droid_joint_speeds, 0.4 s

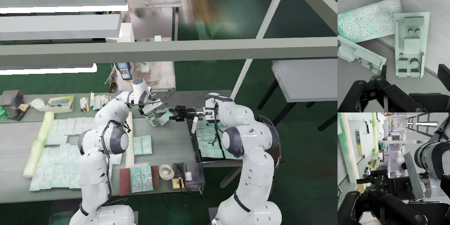R joints -3 34 8 -109 92 99 -56, 602 5 228, 4 100 -1, 0 1 100, 88. L joints 4 46 -20 -83 9 130 -49, 718 137 88, 2 -13 -99, -53 84 -12, 78. Camera -88 40 1250, 57 -3 -82, -4 -100 0

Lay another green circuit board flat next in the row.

[0.00, 0.00, 0.00, 0.00, 0.00, 0.00, 0.00, 0.00, -0.14, 0.18, 0.12, 0.34, 0.12, -0.23, -0.08, 0.12]
